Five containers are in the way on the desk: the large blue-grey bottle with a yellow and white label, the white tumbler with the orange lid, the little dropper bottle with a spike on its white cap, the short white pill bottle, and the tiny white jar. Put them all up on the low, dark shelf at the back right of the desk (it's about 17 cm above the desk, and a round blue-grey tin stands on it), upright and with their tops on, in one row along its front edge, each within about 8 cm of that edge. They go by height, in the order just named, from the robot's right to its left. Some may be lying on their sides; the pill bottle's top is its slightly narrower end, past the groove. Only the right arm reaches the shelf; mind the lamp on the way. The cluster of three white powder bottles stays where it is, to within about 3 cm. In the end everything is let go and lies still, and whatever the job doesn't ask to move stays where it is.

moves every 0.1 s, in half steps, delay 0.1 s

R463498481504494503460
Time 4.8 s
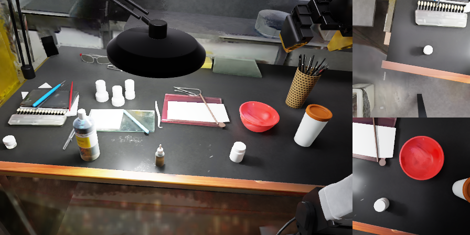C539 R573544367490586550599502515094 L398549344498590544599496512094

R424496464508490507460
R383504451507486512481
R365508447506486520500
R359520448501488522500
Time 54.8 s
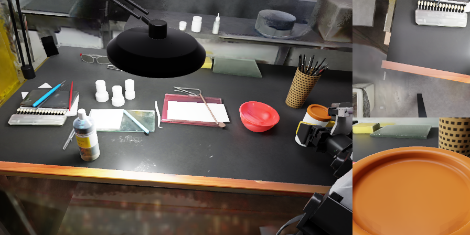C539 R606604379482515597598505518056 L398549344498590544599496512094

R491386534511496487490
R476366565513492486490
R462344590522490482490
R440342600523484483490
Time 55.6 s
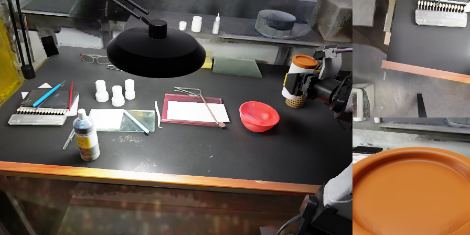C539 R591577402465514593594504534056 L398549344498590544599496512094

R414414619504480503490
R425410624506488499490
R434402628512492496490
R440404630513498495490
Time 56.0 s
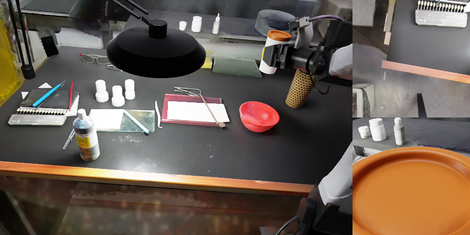C539 R577568423454517587589508546056 L398549344498590544599496512094

R442410629512500496490
R451418608510502497490
R460422587512502498490
R472430558513502500490
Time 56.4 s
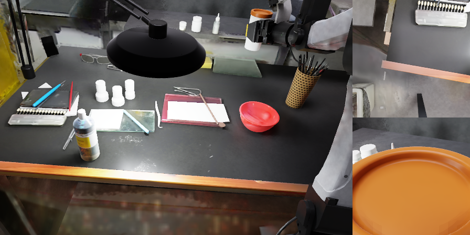C539 R569561443452517586588506547056 L398549344498590544599496512094

R476436540513502500490
R489472517504500500490
R501502502500500500490
hold
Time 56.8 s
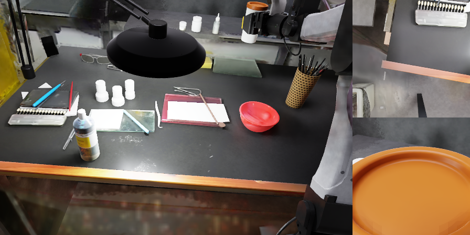C539 R567559450453517587588506546056 L398549344498590544599496512094

R500490496
R494486494
R494484494
R494484494
R494484494
R494484494
R494484494
R494486494
R494486494
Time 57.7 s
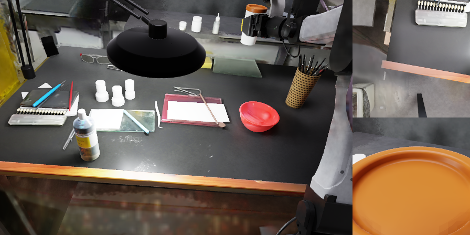C539 R567561450453518587588507546056 L398549344498590544599496512094

R497484495
R497482495
R495482496
R476456524506500503490
R459428556511502508490
R458424586513508507490
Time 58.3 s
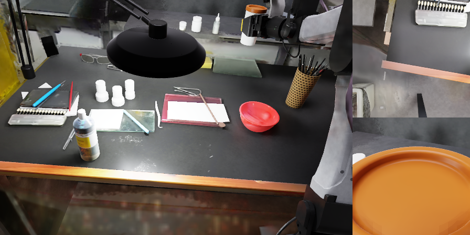C539 R567560452454517587589507546056 L398549344498590544599496512094

R454436597509512504490
R466462589504514503490
R479476579504516503490
R486486564507514501490
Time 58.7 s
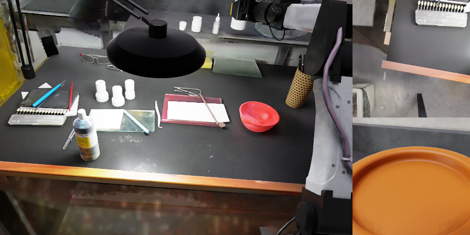C539 R560554466456515588590508544056 L398549344498590544599496512094

R488490554508510502490
R488494541510506502490
R487496532510504502490
R488514520504502500490
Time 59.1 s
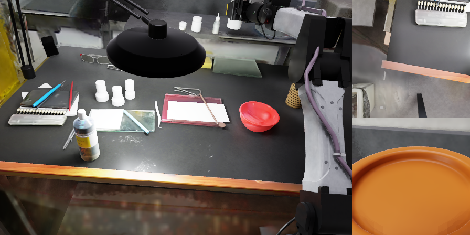C539 R560558475460513591592508540056 L398549344498590544599496512094

R487524514500500500490
R486516508
R485508506
R497502504
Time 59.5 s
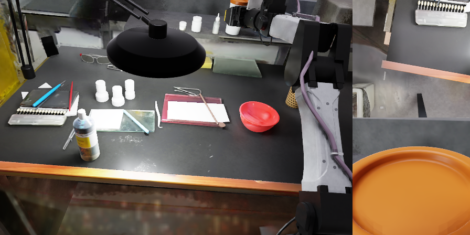C539 R560562477460514591592508539056 L398549344498590544599496512094

R510506502500502500490
R510510502
R507510501
R503504501
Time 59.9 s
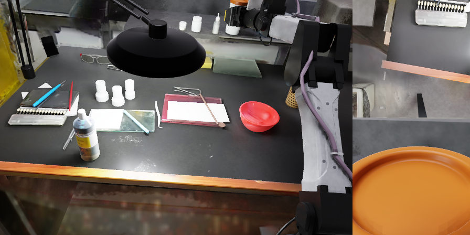C539 R560563477460514591592508539056 L398549344498590544599496512094

R503504501
R503504501
R503504501
R503504501
R503504501
R501504502
R501504502
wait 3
R501504502500500500523
R501504502500500500523
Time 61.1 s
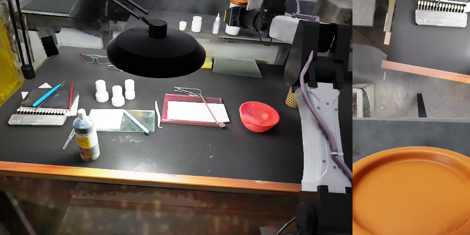C539 R560563477460513591592508539060 L398549344498590544599496512094

R500504500500500500515
R500506500
R500506500
R500508500
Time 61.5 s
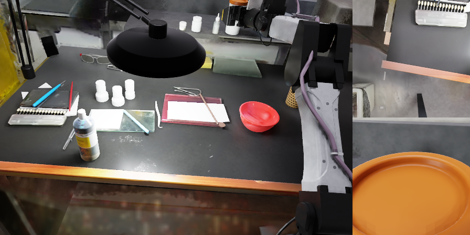C539 R560562477460512591592507539078 L398549344498590544599496512094

R501472481504498498500
R502434465509494500500
R511424440511494499500
R518392420517496498500
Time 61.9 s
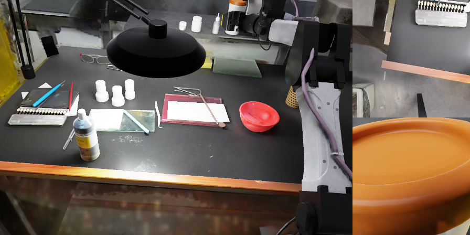C539 R560567475460515590592509539078 L398549344498590544599496512094

R516386398519494497500
R510404388516490496500
R469446378512482493500
R433480375511474492500
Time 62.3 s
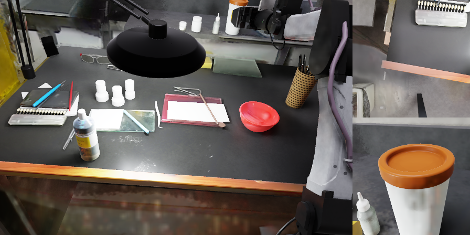C539 R564558461460510591591507540078 L398549344498590544599496512094

R417502370514470488500
R404510363516468487500
R407510355518468486500
R412508352521468484500
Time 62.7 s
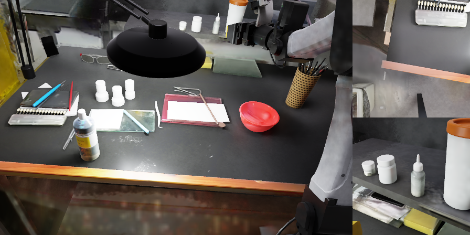C539 R555564441450508586587502550078 L398549344498590544599496512094

R416506352524470485500
R415510353524470485500
R413512354523470488500
R414512356523470492500
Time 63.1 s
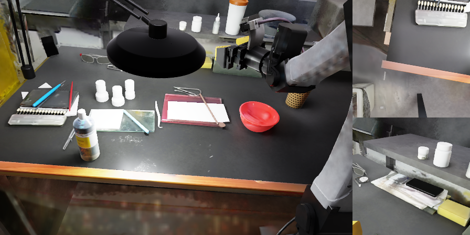C539 R543569418439503579579491561078 L398549344498590544599496512094

R417510361519474497500
R420512366513478500500
R416510368511476503500
R415508371509476504500
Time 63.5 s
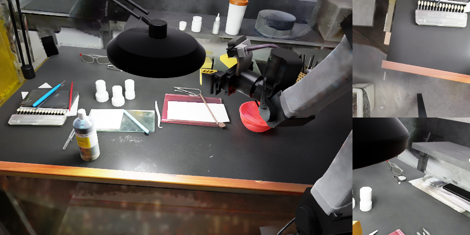C539 R530574395428497569569485571078 L398549344498590544599496512094

R410508374504474507500
R409508376499472507500
R405522385489470506500
R403538391481470503500
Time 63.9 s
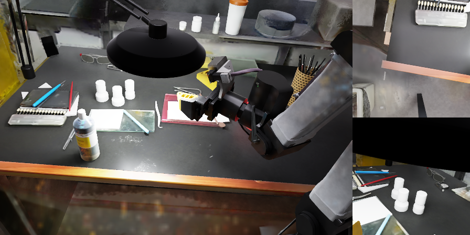C539 R514578374417495555555485582078 L398549344498590544599496512094

R392532399480472504500
R383528408477472503500
R382526418476476502500
R378518429476480502500
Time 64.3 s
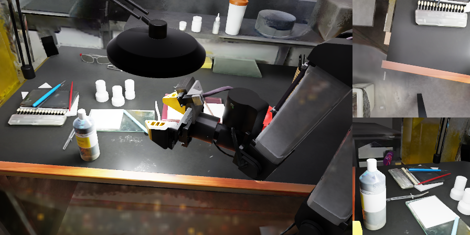C539 R495584355407500536536495593078 L398549344498590544599496512094

R390514459482486500500
R406508485488494502500
R431502507495500503500
R445498511
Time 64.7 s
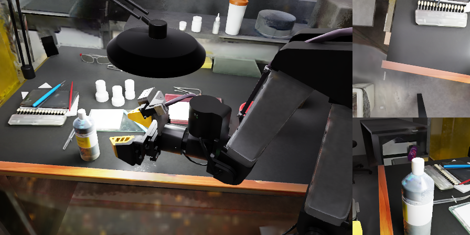C539 R478589347404504527527503596078 L398549344498590544599496512094

R476504510498502501500
R498512505498502496500
R504508503
R503504501
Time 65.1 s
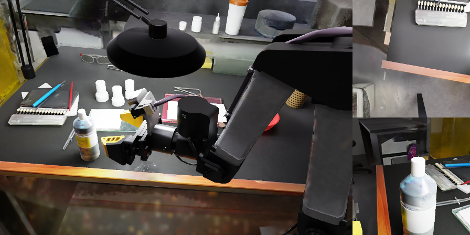C539 R474590348404504527528504596078 L398549344498590544599496512094

R502504499
R501504497
R501504497
R501504497
R501504497
R501504497
R502504499
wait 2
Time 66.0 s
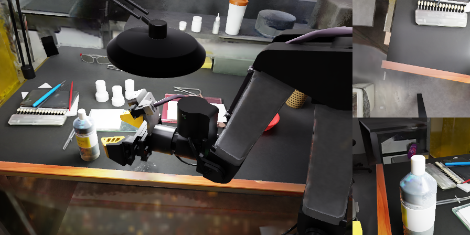C539 R474591348404505527528504596078 L398549344498590544599496512094

hold
R464502508503498505500
R426502519505498509500
R403518531504500507500
R400522529503500505500
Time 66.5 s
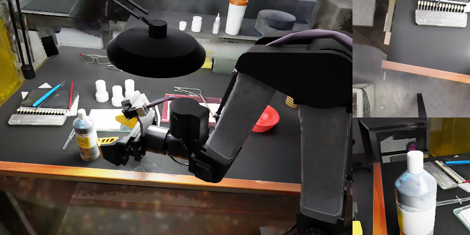C539 R469594351404505527527504596078 L398549344498590544599496512094

R417520524500500504492
R432514518500500504492
R449504511501500506489
R458498506501500506493
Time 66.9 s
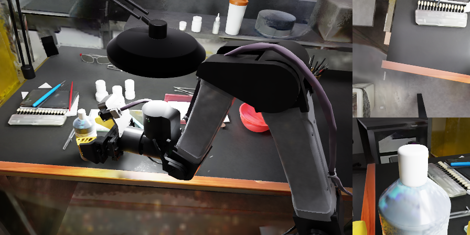C539 R457599355404505527527504596069 L398549344498590544599496512094

R480506506499500503500
R499510507499500498500
R503508505499500498491
R502504504500500500491
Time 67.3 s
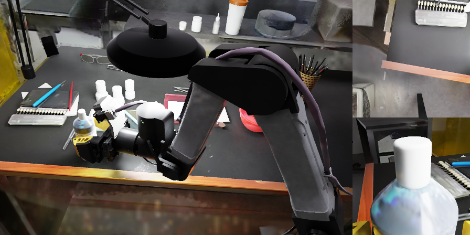C539 R455601355404505527527504596062 L398549344498590544599496512094

R498504501500500500482
R498504501500500500482
R500504500500500500482
R500504500500500500482
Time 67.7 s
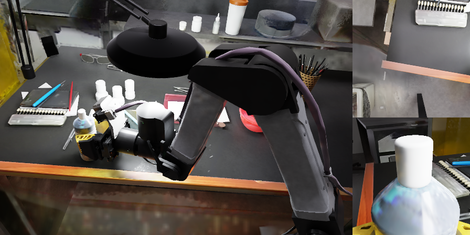C539 R455601355404505527527504596046 L398549344498590544599496512094

R500504500500500500491
R500504500500500500491
R500458500503500505491
R500410500508500511490
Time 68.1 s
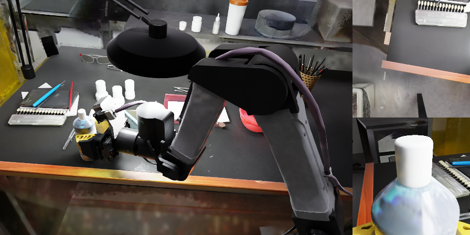C539 R455601355404505527527504596046 L398549344498590544599496512094

R535396477513500511490
R568384457521502514490
R608392456525500514490
R633408465528500514490
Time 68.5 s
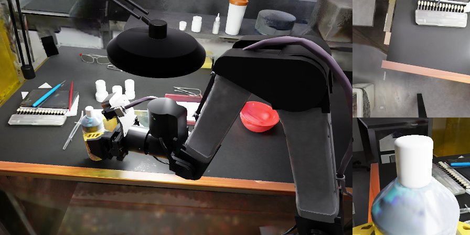C539 R463594351404506528528502596046 L398549344498590544599496512094

R646434490520504508490
R651456510512508501490
R646464527503514501490
R640466534497516504490
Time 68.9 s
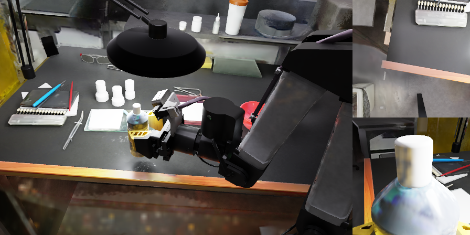C539 R490590351407506536536498593046 L398549344498590544599496512094

R634466547495520507490
R630466557493524508490
R617444583498530510490
R606424605507534512490
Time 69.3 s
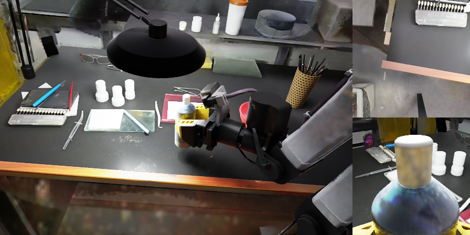C539 R516590362416512554554504584046 L398549344498590544599496512094

R596422628509540509490
R595424649509546504490
R591426649510546502490
R591424649512546501490
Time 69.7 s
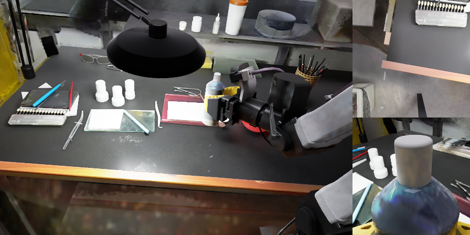C539 R534585381433514572574507567046 L398549344498590544599496512094

R588410648516542500490
R588400648519540501490
R588394644520538503490
R588392639520538503490
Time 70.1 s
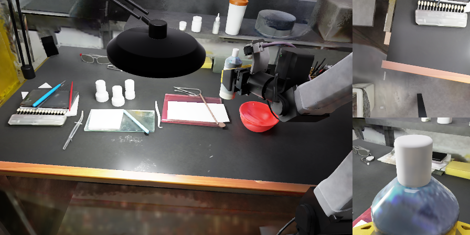C539 R548578404451513586587505549046 L398549344498590544599496512094

R585388638518536504490
R584384636518536504490
R584380636518534504490
R584380636520534503490
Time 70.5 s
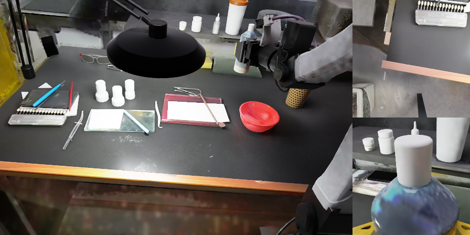C539 R561568426468511594595504532045 L398549344498590544599496512094

R573390620518530504490
R562400603518526504490
R544414574515518503490
R533422553515512503490
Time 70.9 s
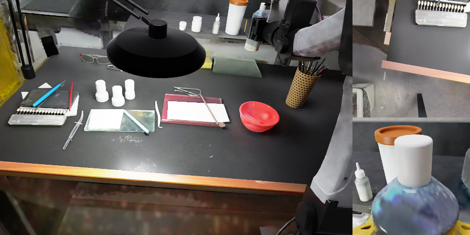C539 R572559446482508598598504518045 L398549344498590544599496512094

R516458526510506502490
R505490509504500500490
R502492504
R501486502
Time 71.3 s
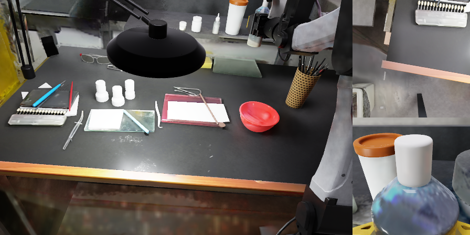C539 R574559450485509598599504515045 L398549344498590544599496512094

R501480502
R500478500507500501490
R500478500507500501490
R500478500507500501490
R500478500
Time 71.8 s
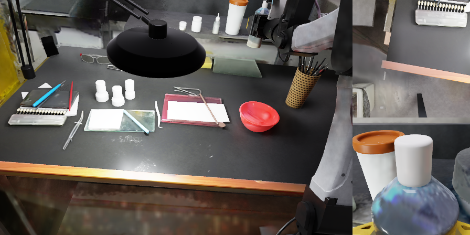C539 R574559450485509598599504515045 L398549344498590544599496512094

R500478500
R500478500
R500478500
R500482500
R500484500
